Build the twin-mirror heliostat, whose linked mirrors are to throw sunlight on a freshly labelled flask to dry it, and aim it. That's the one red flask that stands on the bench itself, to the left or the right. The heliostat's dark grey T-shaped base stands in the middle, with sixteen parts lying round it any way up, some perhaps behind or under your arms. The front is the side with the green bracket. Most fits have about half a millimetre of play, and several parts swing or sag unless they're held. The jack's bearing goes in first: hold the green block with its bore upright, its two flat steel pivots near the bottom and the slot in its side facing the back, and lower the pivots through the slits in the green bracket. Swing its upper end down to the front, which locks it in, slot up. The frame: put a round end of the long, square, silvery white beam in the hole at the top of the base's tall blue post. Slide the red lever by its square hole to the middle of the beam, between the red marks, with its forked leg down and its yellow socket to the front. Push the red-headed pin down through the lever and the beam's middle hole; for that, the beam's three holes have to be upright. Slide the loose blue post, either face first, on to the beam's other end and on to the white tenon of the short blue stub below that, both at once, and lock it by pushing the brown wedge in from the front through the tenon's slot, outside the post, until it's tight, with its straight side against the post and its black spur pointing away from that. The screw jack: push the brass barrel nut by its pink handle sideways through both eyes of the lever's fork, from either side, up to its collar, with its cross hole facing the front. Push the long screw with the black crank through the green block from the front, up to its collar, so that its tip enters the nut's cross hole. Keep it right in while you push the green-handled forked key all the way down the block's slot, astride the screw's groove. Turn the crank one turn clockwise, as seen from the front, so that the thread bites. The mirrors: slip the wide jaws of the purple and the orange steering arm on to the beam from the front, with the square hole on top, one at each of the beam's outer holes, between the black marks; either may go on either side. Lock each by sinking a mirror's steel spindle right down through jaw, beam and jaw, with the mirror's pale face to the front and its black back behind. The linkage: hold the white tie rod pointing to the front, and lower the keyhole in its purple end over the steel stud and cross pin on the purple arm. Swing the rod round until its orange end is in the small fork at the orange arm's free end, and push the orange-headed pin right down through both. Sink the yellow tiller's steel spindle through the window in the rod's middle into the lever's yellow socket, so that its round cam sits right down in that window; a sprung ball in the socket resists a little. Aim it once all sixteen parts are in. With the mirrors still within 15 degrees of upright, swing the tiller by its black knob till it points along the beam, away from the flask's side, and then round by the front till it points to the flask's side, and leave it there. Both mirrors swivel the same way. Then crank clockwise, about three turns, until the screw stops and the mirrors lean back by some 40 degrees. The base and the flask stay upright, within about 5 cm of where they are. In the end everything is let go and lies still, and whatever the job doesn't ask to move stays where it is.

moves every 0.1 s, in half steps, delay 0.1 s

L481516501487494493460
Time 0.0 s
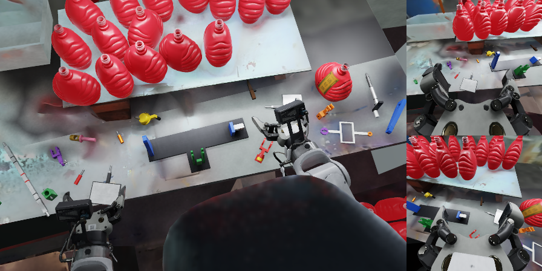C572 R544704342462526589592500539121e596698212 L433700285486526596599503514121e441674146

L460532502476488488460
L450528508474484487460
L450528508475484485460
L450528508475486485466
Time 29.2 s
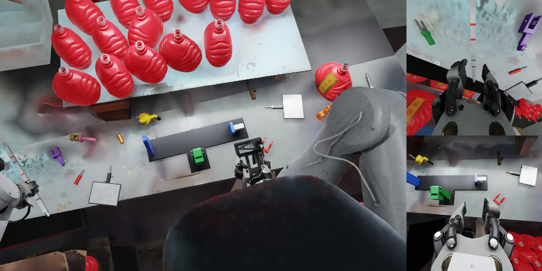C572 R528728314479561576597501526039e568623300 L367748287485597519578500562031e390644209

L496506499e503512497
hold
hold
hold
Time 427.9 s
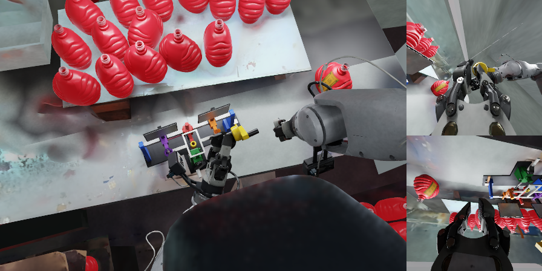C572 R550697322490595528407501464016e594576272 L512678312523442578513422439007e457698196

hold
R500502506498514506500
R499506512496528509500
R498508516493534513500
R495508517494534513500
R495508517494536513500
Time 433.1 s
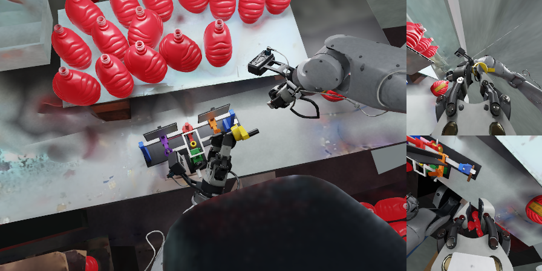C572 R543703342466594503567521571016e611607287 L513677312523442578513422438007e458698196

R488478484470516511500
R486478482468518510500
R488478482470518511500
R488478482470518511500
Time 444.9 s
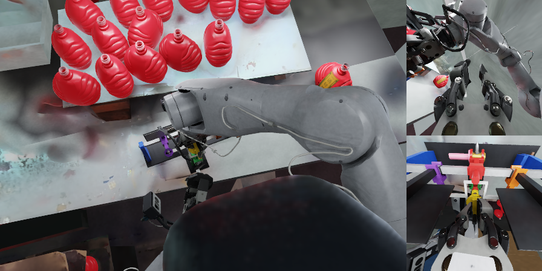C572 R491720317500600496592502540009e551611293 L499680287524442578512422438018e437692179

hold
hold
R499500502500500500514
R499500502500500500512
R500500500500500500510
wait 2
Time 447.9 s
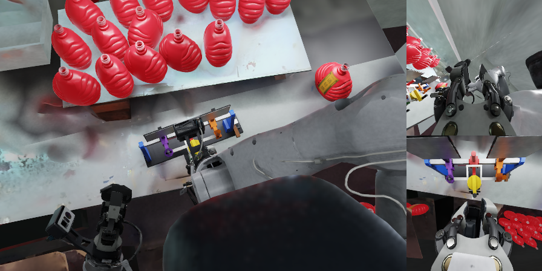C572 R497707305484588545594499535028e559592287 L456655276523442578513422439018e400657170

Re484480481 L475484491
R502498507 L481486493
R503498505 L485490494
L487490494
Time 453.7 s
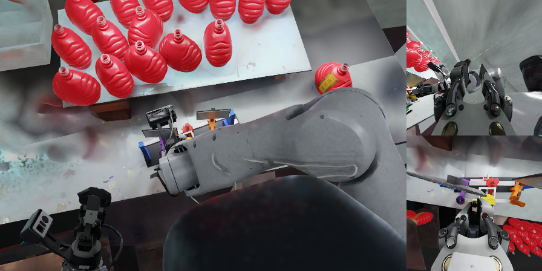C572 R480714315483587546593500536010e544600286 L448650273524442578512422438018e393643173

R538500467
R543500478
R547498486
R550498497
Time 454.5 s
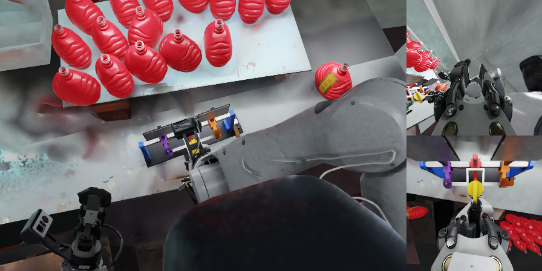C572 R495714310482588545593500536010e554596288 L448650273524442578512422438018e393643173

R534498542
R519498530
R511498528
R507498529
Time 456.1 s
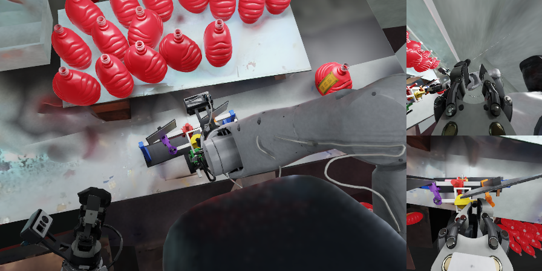C572 R501714325483587546593499535010e559596290 L448650273524442578512422438018e393643173

hold
hold
R500500500500500500519
R500500500500500500519
R500500500500500500516
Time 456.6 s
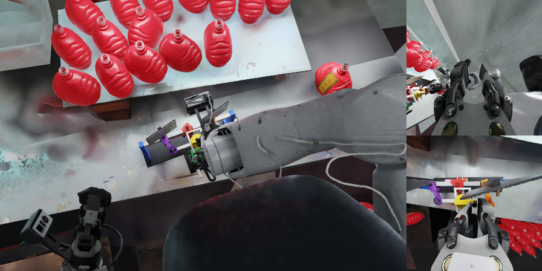C572 R501714325483587546594500535019e560596290 L448650273524442578512422438018e393643173

hold
hold
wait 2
R505476489
R510454478
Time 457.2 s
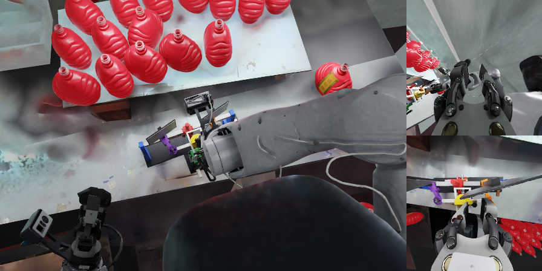C572 R502714324483588545594499535028e561595290 L448650273524442578512422438018e393643173

R531448492501508513500
R551456509500514523500
R546474512498512516500
R548484523499512518500
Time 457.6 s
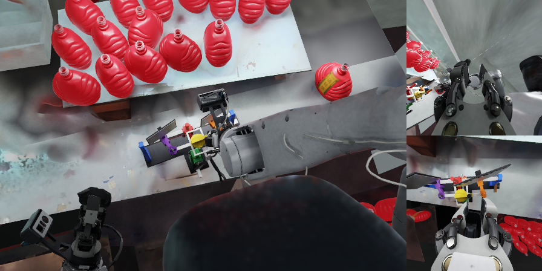C572 R508706323478586546595508531028e572590288 L448650273524442578512422438018e393643173

R556488531500516525500e597512503
R555494527499516518500e582514501
R552494524499514520500
R558490530499516527500
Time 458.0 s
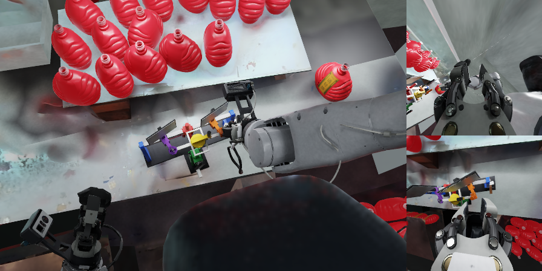C572 R517704328470583548595522523028e587591288 L448650273524442578512422438018e393643173

R555492527499516520500
R553492526499516520500
R558490532500516525500
R553494526499514518500
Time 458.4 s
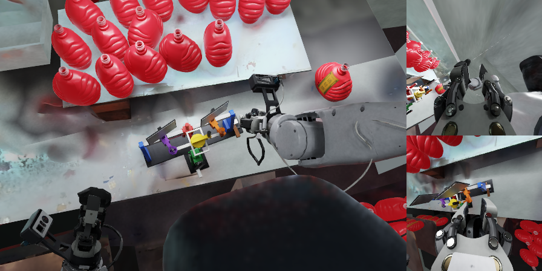C572 R527702333461577550592537514028e601594285 L448650273524442578512422438018e393643173

R554494524499514520500e576528472
R558490530499516527500e586538465
R553494526498516522500
R553492528501516521500
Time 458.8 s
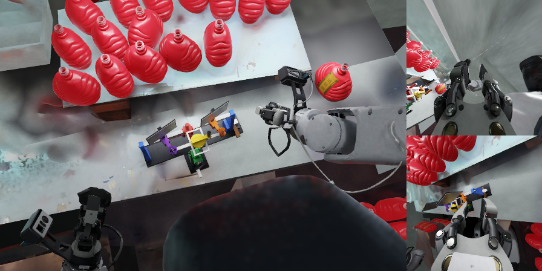C572 R537701338455571554586551505028e616599279 L448650273524442578512422438018e393643173

R560488532500518525500
R554492529499516520500
R552490530501514521500
R558488532499516527500
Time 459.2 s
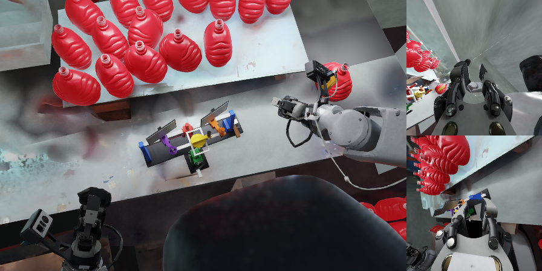C572 R547699343450564558577564497028e626605273 L448650273524442578512422438018e393643173

R554494529499516520500e546540460
R552492530501516521500e544544460
R559488534501516527500
R553492528501514521500
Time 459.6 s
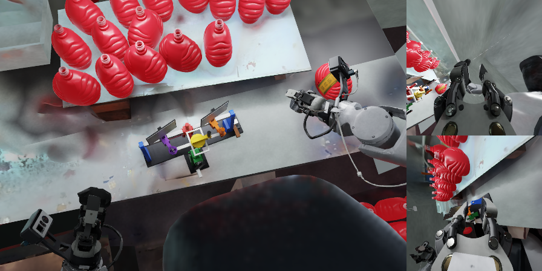C572 R557698348445556562565575489028e635612265 L448650273524442578512422438018e393643173

R553492528501516519500
R558488532500516525500
R553492528499514520500
R553492528501514521500e517532475
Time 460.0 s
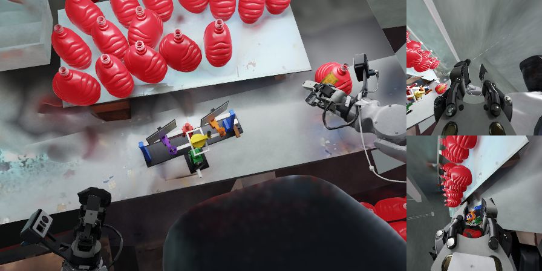C572 R568696354444548568551584483028e640618259 L448650273524442578512422438018e393643173

R560492530501516527500e517536475
R551496526501516521500
R533524507502514517500
R525550492505514520500
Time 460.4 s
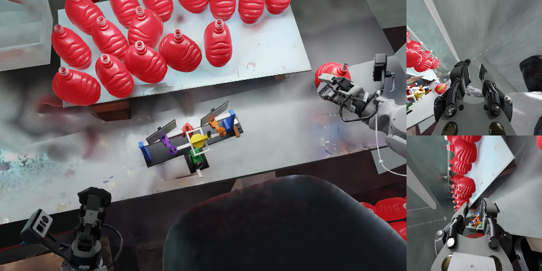C572 R577695358444539573536591480028e642624255 L448650273524442578512422438018e393643173

R520550489501512513500
R505552481500508508500
R494552476504506507500
R492570467502508509500
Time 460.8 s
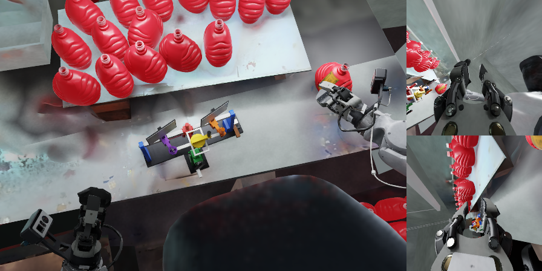C572 R579705356446532578528594480028e644636251 L448650273524442578512422438018e393643173

R495546480500506506500
R491542479502506507500
R488546476507506506500
R481566464504506509500
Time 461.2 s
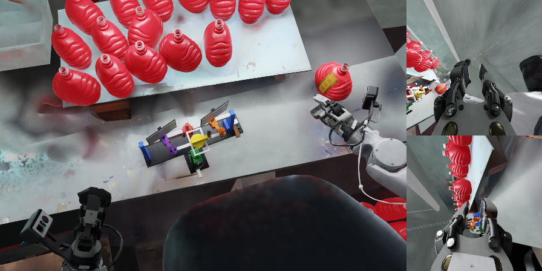C572 R578715351448528580524595482028e643648246 L448650273524442578512422438018e393643173

R489540480500504506500
R473524478501500504500
R456516472506496502500
R441526458503494503500
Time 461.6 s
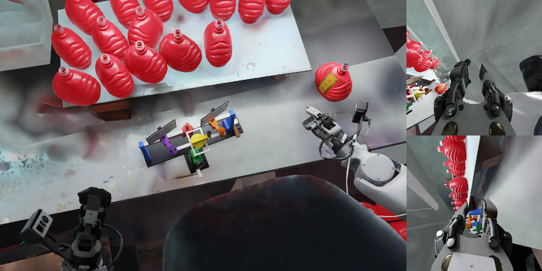C572 R573723345448525581521596484028e641658242 L448650273524442578512422438018e393643173

R463514474
R461510475502496501500
R450510470506494500500
R437516458504492501500
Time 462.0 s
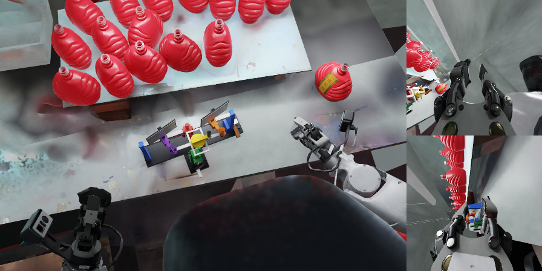C572 R564726339445523580522597487028e639663239 L448650273524442578512422438018e393643173

R461510475
R459510477501496502500e486528484
R448512470504494501500e480534480
R438516461504492501500
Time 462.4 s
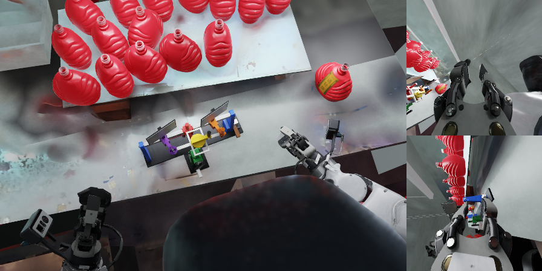C572 R555729333441522578523597490028e636668237 L448650273524442578512422438018e393643173

R462512473
R461510475502496501500
R450510470504494499500
R437516458504492501500
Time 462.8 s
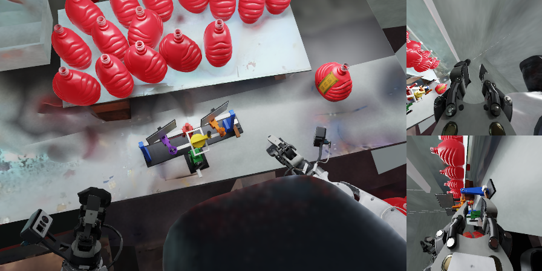C572 R546732326438520576524597494028e633674234 L448650273524442578512422438018e393643173

R459508475
R461510475501496502500
R450514470504494501500
R436518460502492501500
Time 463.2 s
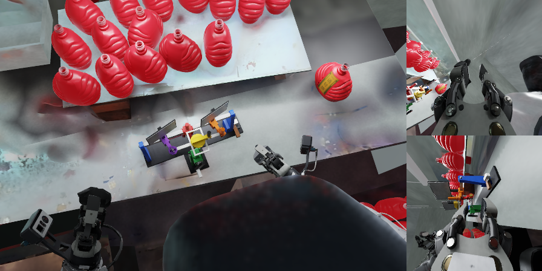C572 R536734320434518573524597497028e629678233 L448650273524442578512422438018e393643173

R461510477
R461508477502496501500e477522486
R450514470504494499500e470528482
R438518459504492501500
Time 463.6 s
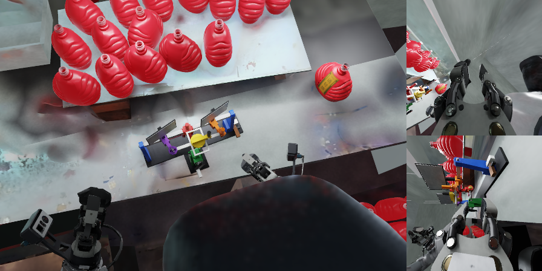C572 R526736314431517571525597501028e625683230 L448650273524442578512422438018e393643173

R462514473
R461510475502496501500
R450512470504494499500
R440516461502492501500
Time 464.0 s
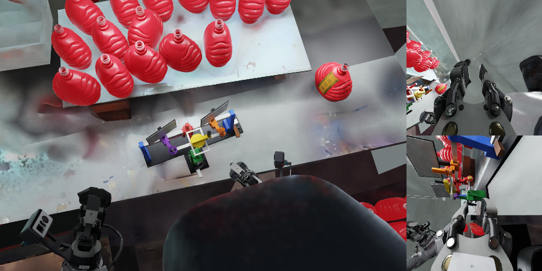C572 R517739308428516568525597504028e620688228 L448650273524442578512422438018e393643173

R461510477
R468508481502496501500
R470508482
R470506482502496501500
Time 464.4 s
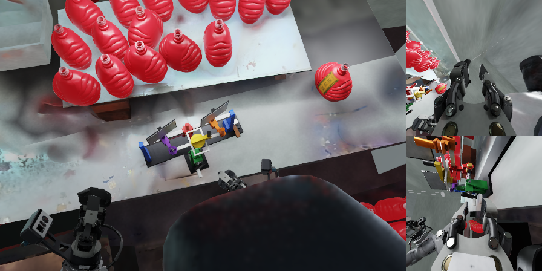C572 R509742302426515565525597506028e615691227 L448650273524442578512422438018e393643173

R475504485
R480504491502496501500
R484504492
R486502492e488506491
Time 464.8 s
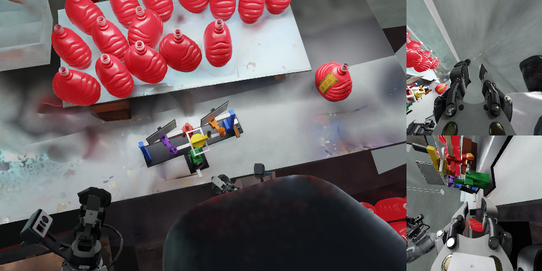C572 R505743299424515564525596508028e612693227 L448650273524442578512422438018e393643173

R486502492e488506491
R487504493500498500500
R488506491
R491502494
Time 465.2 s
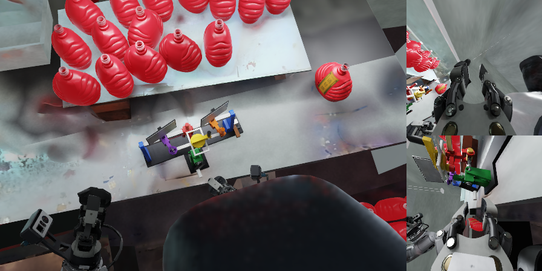C572 R502744298424514563525596509028e610694226 L448650273524442578512422438018e393643173

R496500499
hold
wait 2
R487502509502500501500
R477504515
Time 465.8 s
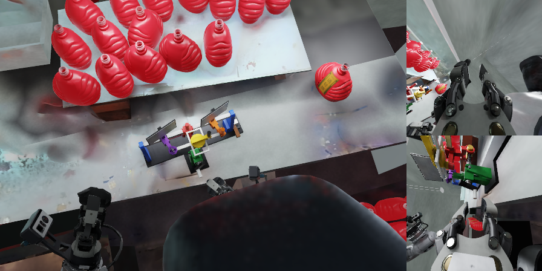C572 R501744297423514563525596509028e610694226 L448650273524442578512422438018e393643173

R477500515
R482500514
R485502510
R485502510
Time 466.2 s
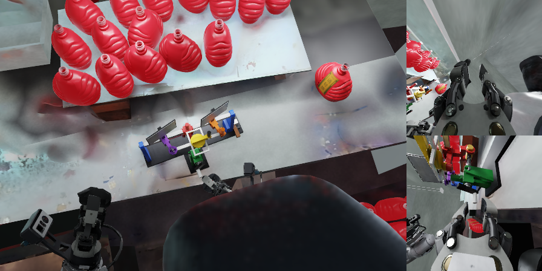C572 R498744300424514563525596510028e606696227 L448650273524442578512422438018e393643173

R490502506
R490502506
R490502508
R487500509
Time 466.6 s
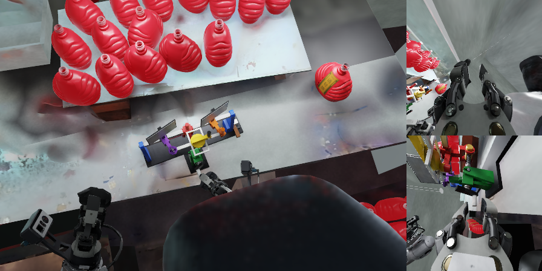C572 R496745302424514563525596510028e604697228 L448650273524442578512422438018e393643173

R490500506
R493502502502500501471
R498502499502500501471
R498500499500500500484
